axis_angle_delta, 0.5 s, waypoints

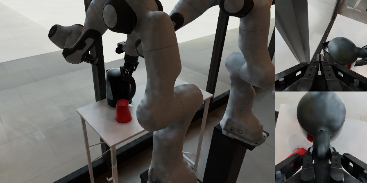R 512 66 205, 24 6 -97, 21 -98 -1, 31. L 663 182 262, 17 -68 -71, -93 -35 11, 1. Camera -414 709 739, 69 -53 -49, -61 -79 0

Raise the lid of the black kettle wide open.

right position: 0.5 -0.6 0.0; rotation: -0.33 -0.94 -0.06 1.6; gripper: 0.0
left position: 0.9 -1.4 -0.3; rotation: -0.63 0.17 0.76 2.2; gripper: 0.0
